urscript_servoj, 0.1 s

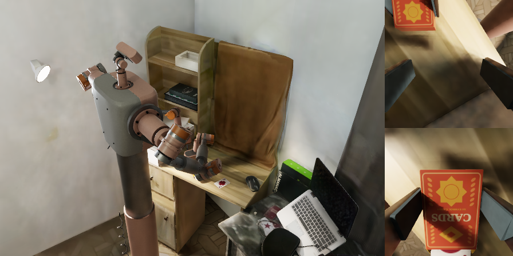R joints 137 -99 -147 -51 40 73 -29, 416 28 37, 8 24 -97, 97 -26 2, 62. L joints -107 -83 144 -93 -30 87 50, 391 130 83, -7 -26 -96, -96 26 0, 78. Camera -549 -1267 1438, 49 67 -56, 81 -59 0
servoj([2.3852, -1.7241, -2.5692, -0.8843, 0.6963, 1.2784, -0.5019]) # right
rq_move(51) # right
servoj([-1.8664, -1.4560, 2.5171, -1.6146, -0.5167, 1.5173, 0.8722]) # left
rq_move(1) # left

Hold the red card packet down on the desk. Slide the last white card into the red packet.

servoj([2.3714, -1.7330, -2.5516, -0.8324, 0.6859, 1.2634, -0.5330]) # right
rq_move(71) # right
servoj([-1.8589, -1.4554, 2.5174, -1.6211, -0.5120, 1.5108, 0.8681]) # left
rq_move(0) # left
